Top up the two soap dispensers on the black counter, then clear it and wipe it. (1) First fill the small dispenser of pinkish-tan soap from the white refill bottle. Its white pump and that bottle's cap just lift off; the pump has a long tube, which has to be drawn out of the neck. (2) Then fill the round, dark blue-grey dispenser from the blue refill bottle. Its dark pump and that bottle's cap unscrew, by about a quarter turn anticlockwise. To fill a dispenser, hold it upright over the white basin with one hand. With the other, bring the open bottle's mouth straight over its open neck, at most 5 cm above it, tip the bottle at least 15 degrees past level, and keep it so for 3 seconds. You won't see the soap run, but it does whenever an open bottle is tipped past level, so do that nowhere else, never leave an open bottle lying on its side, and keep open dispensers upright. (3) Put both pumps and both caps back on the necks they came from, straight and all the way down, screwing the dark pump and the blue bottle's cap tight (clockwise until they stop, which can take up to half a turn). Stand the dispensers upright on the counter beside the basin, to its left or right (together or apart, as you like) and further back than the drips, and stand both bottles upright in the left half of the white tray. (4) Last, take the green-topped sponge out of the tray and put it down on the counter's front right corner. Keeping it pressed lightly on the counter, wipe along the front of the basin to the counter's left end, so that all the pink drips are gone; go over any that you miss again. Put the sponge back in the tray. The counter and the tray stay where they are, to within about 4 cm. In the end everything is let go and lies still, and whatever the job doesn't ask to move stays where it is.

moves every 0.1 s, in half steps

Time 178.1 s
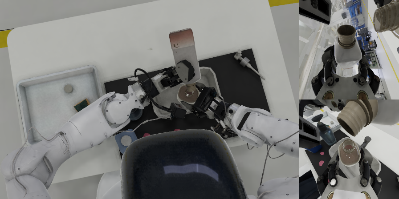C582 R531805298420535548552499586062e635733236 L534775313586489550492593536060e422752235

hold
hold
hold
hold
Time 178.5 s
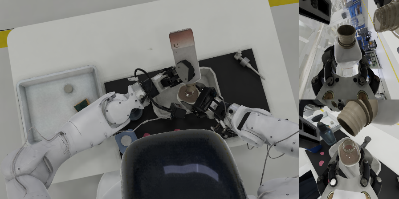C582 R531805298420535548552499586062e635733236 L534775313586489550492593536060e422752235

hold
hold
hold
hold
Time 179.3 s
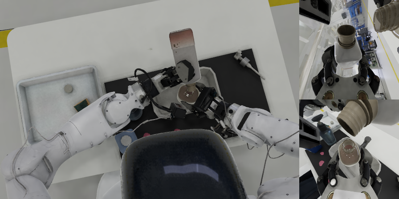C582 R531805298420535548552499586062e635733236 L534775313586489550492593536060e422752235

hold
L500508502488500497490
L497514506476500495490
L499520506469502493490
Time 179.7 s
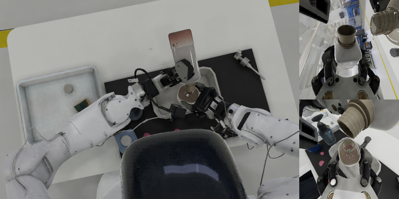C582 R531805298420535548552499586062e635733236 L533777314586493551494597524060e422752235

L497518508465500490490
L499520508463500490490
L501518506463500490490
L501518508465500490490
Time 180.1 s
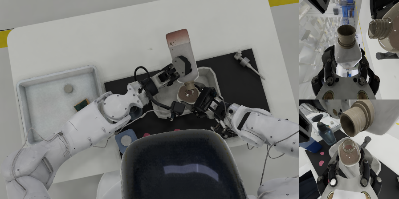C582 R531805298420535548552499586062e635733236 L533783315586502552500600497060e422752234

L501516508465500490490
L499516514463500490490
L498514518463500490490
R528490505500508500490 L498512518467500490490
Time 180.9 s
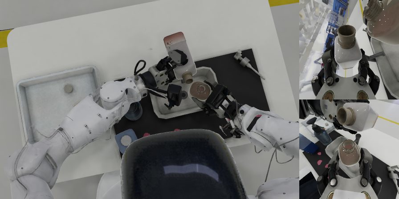C582 R542801301426534558562500579062e639726234 L532790320586516548510587453060e425753236

R570488525500520498490 L500504516477500492490
R570496525498520498490 L499504514477500492490
R570500527498522498490 L497504514477500494490
R570504527500522498490 L499502514479500494490
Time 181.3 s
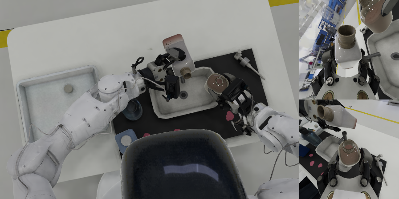C582 R556800306436535568573500569061e641720232 L531793322587520545514577438060e426752237

R566518519500520498490 L483496510481494490490
R567532511498520498490 L467492505483490488490
R566538507498520498490 L458496502483490490490
R562542503498520498490 L446492498487488491490
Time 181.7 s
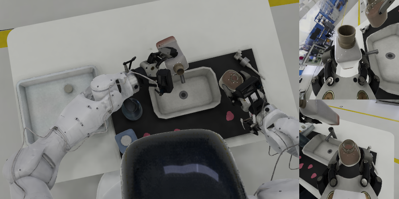C582 R569805310446535577582500557061e641719231 L524793323586520547523567430060e423753234

R556548500498518498490 L434486495491484489490
R555552498496518498490 L426488492491482489490
R536536498498512500490 L454490493495488493490
R521534496500506500490 L454488495495488493490
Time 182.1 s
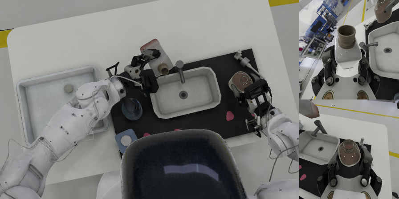C582 R578812310455536582587500549061e641723231 L512791321581519555534562429060e415752226

R516540498498506500490 L440484494493484489490
R521550496498506498490 L422488494491482489490
R514532497 L450490493495488493490
R506526497 L452488495495488493490
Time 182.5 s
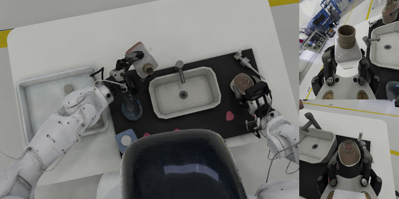C582 R581819310457536583589499546061e639728231 L500789320576517562545556430060e409751219

R500522498 L443484492493486489490
R500524498 L424488494493482491490
R500516498 L450490495495488493490
R500510498 L452490495495488493490
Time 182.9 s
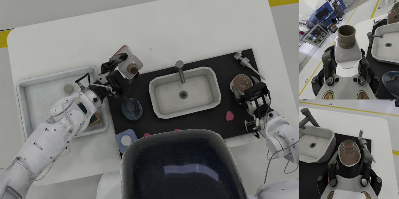C582 R581822310457536583589499546061e638730231 L489788319571517569555549432060e403748212

R500508498 L438486493493484489490
R500508498 L424488492491480491490
R500506498 L450490493495488493490
R500504498498500500530 L452490493497490494490
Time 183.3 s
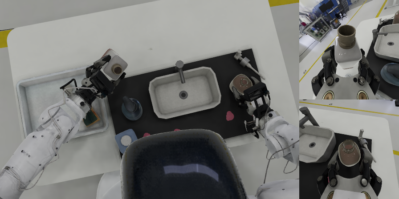C582 R581823310457536583589499546063e638731231 L477786318564517575564542436060e399745206

R500504498498500500530 L438488493493484489490
R500504498500500500525e499506492 L424490492491480491490
R500504496500502500507e499506492 L452492493495488493490
R503506494 L455500491497490494490
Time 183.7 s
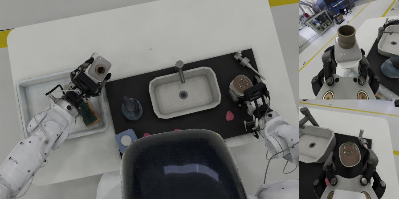C582 R581823310458536583589500546090e638732230 L465786316557518581573535441060e395741201

R500504498 L443506488495486491490
L427512486491482491490
L455506489495488493490
L455508489497488494490
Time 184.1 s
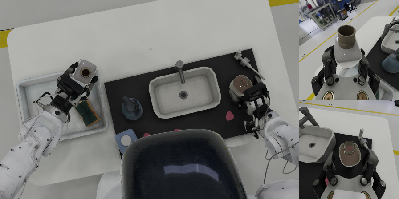C582 R581823310458536583589500545090e637732230 L454788314549519585580528447060e393738196

L443514486493484489490
L427522482491482491490
L453514489494488495490
L453512489494488495490
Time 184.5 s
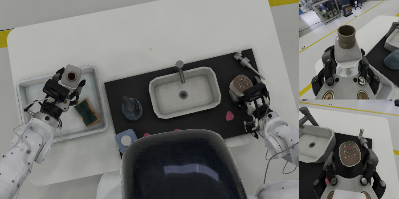C582 R581823310458536583589500545090e637732230 L443792311541521589587521455060e391735192

L441514488493484491490
L427520484493482491490
L451514489495488493490
L451514489495488493490
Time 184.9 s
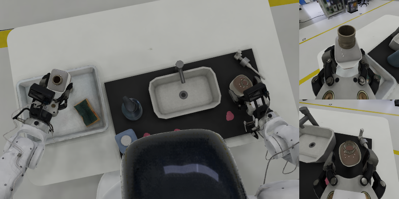C582 R581823310458536583589500545090e637732230 L431795308533524591592513463060e390733190

L441514486495484491490
L427522482493482491490
L453514489494488495490
L453514489494488495490
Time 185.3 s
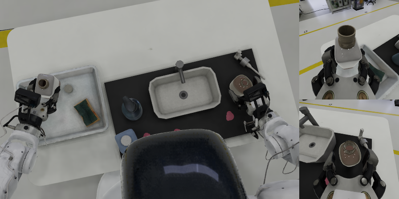C582 R581823310458536583589500545090e637732230 L420799305525527593596507472060e389731187

L441518488493484491490
L433522485493482491490
L457512491496490496490
L472518495498494498490
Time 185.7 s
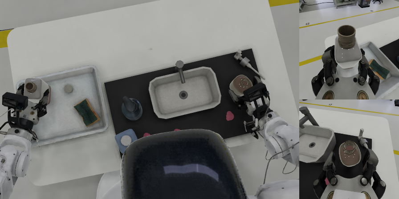C582 R581823310458536583589500545090e637732230 L410804303518530594598501481060e389730186

L474524497498494496490
L478528496498494496490
L482522498498494498490
L490512501
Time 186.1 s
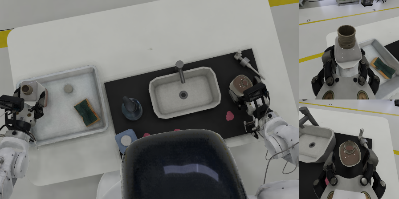C582 R581823310458536583589500545090e637732230 L406809302515532594599500485060e390732186

L498510504
L502510504
L502512502
L500510502
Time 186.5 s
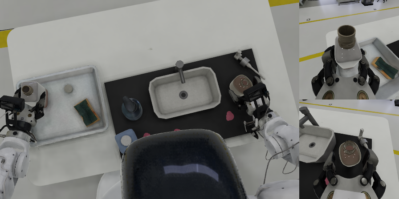C582 R581823310458536583589500545090e637732230 L406812301514532594599499485060e392734186

L502510504
L502508504
L502506504
L502500504502500498530
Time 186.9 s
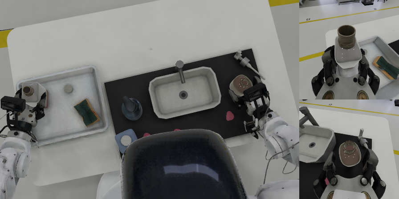C582 R581823310458536583589500545090e637732230 L406814301514532594599499485060e392736187

L502496504502500498530
L502498502502500498525
L502498502500500498507
hold
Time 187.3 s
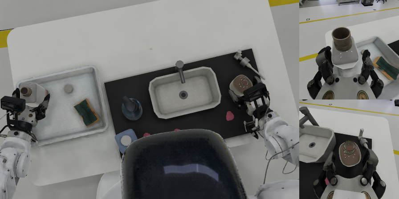C582 R581823310458536583589500545090e638732230 L406814302515531594599499485088e393736187

hold
hold
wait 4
R510478483498498500500 L495484473
R518456464496498498500 L491470449
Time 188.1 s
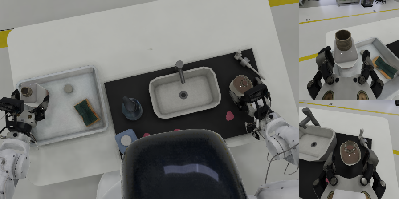C582 R582821308458537583589500546090e639728230 L405811299515531594599498485088e391733186

R519462470 L493480453
R508464477490498495492 L508492447494498501500
R508458481483496492492 L513492435490492501500
R507458487487496493494 L516494439490494499500
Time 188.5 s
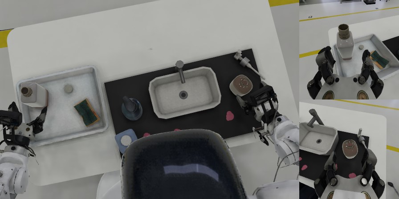C582 R584813303458546578588500548083e643715230 L406808288511534593599498489088e387724182

R504462498485494490500 L530508445486494499500
R502466500479494488500 L538520446480488498500
R501460508481494488500 L544524446478488496500
R496468518477492486500 L549528451476488495493
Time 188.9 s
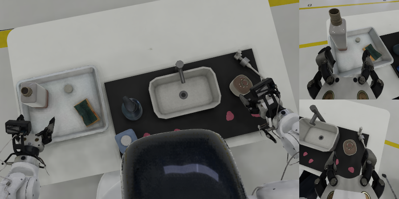C582 R585808302460561568586500552082e644704230 L412811279504546589600496498087e386719180

R497476528474492483500 L553532453472484497493
R497478528485496488500 L542522468480488498495
R494486536485494488500 L539522508480488496490
R496498540476492481500 L536530538474482497491
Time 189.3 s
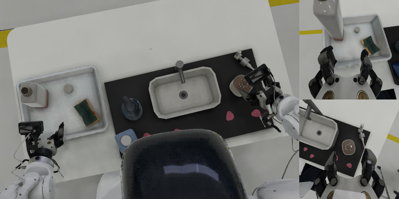C582 R585807306465577553583499556082e644703230 L419818275495562578599496509077e388723180

R496488542487496489500 L532510542486488497494
R494488536491496493500 L525506547490490497490
R497500528481494488500 L520520554482486498491
R494494540483494486500 L527516567482486496494
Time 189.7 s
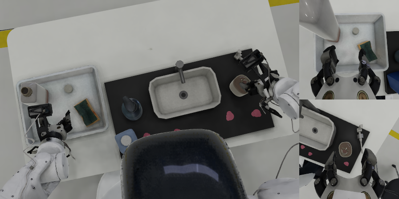C582 R585807312471586542580499559082e643711232 L424822284489572569598496519066e392735185

R493492544483494486500 L525514571482486498494
R494494542481494486500 L525516571482486498495
R494492542483496488500 L527514567484488498500
R493502544479494486490 L524514563484488498500
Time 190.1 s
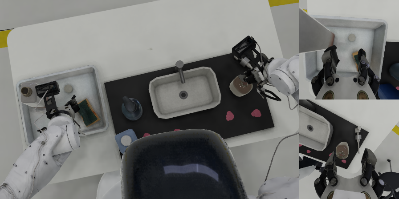C582 R585807318480594526577499563080e637723240 L429826297484581557596499529061e398745198

R497512546476492481490 L522516561482488498500
R495528548474492477488 L514508540492492499500e532530540
R499540544474494477493 L506500519e519520506
R495528528485496488500 L502506496
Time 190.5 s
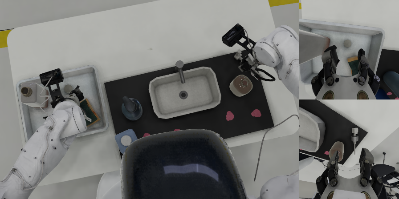C582 R585813326494599508574499568067e625736253 L431827303482584552594500533061e403750205

R500522522489498489495 L500504496
R506528519485496486495
R498528520485496488500
R502522518489498489500e465492543 Le513514489
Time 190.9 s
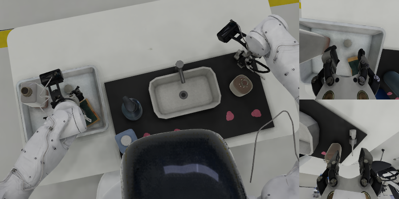C582 R586819329502600498572500569063e617739261 L431827303482584552594500533061e403750205

R501512512495498493500e483482530 Le515516488
R503508510497498494500
R503508510494498495500
R499512508492498495500
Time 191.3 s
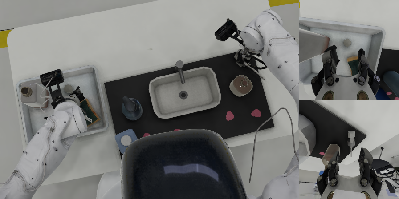C582 R586821331506600494571500570063e612737266 L431827303482584552594499534061e405752203

R501510508495500493500
R501512508495498493500e479482526 Le515514490
R501510508494498495500e481478526 Le517516488
R505502509
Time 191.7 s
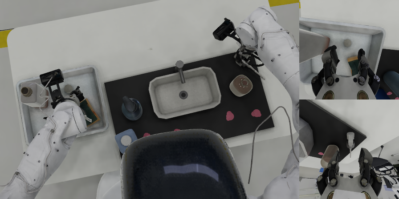C582 R587824331510599490571500571062e608735270 L431827303482584552594500534061e407753202

R501498506
hold
hold
hold
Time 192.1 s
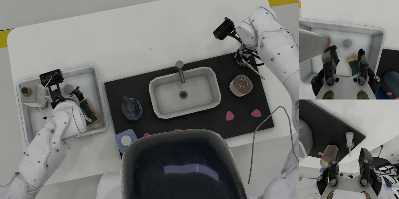C582 R587824332511599490571500571062e608735271 L431827303482584552594500534061e407754202

hold
hold
hold
hold
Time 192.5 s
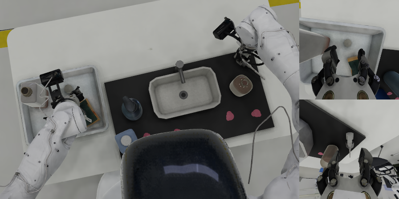C582 R587824332510599490571500571062e607735271 L431827303482584552594500534061e407754202

R500520502500500500489 L497518512500500500489
R500542504500500500489 L492538523500500500489
R502552498500500498490 L487542529500500500489
R504552496498500498495 L487542527500500500495
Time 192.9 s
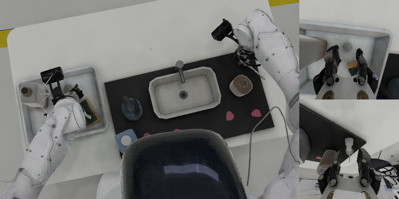C582 R586831333510599491570499571050e604737272 L429834307482584552594500533048e410756204

R507538495 L490530521
R505528494e489500505 L494522515
R504514496500500500460e498494504 L497510510500498500460e518510504
R504504500500500498460 L500502504500500500460e512508499
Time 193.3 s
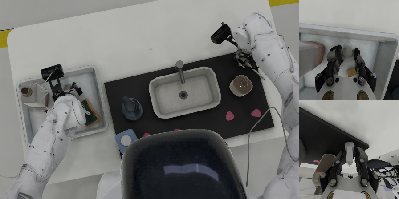C582 R587836332510599490570500571034e602738272 L428838310482584552594500533032e413758207

R504498502502500500465 L500500500500500500466
R502500500500500500470 L500500500500500500470
R502500500500500500470 L500500500500500500470
R502500500500500500470 L500500500500500500470
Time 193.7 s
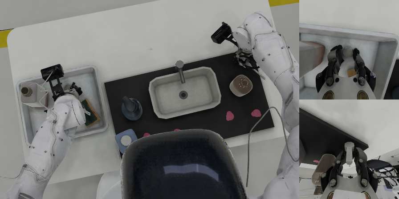C582 R587836333510599490570500571031e602738272 L428838310482584552594500533030e413758206

R500480500 L500480500
R500458500502502500490 L498462498
R495444506511504507490 L491436491508500503490
R491442505519504512490 L484422482514500505490
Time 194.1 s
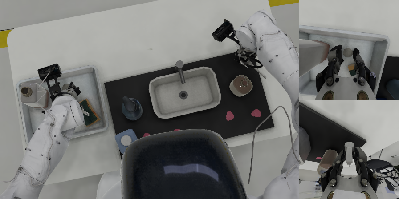C582 R586828333507600495572498570031e609735270 L428829308481582554594500534030e410756203

R490454503521504514490 L483426472517500506490
R486464501523504514490 L481432470519500508490e481486434
R488470501521504512490 L483442466517500508490e489488434
R490470499521504512490e546476469 L484442464517500506490
